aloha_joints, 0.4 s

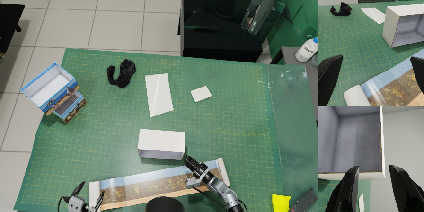R joints -23 -51 22 -7 -35 -25 4, 310 -75 133, 63 76 -15, 22 1 97, 34. L joints 19 20 76 -39 -33 44 -74, 153 287 173, 91 -33 -25, -34 -94 2, 82. Camera 52 38 1151, 44 2 -90, 8 -100 2
[0.333, 0.344, 1.325, -0.680, -0.583, 0.764, -1.291, 1.00, -0.398, -0.896, 0.380, -0.119, -0.606, -0.429, 0.070, 0.41]

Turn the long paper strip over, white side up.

[0.353, 0.368, 1.281, -0.653, -0.577, 0.717, -1.287, 0.94, -0.373, -1.005, 0.347, -0.132, -0.315, -0.430, 0.285, 0.49]
